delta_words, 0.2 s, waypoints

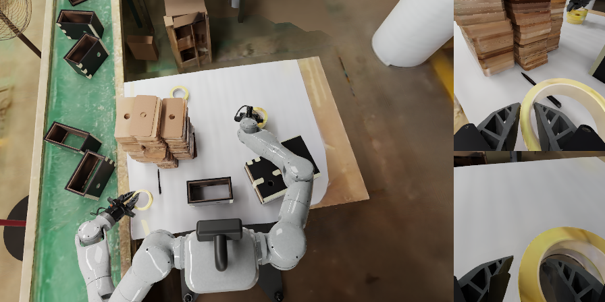R 124 1213 622, 10 69 71, 99 -2 -12, 39. L -432 1182 182, 45 52 73, 86 -3 -51, 14. Camera 1278, 0 95 32, 100 0 0

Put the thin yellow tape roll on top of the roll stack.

R up 22 near 2 tipaway 0 open 1 L right 66 up 27 away 19 tipaway 2 cw 4 tipright 3 close 14
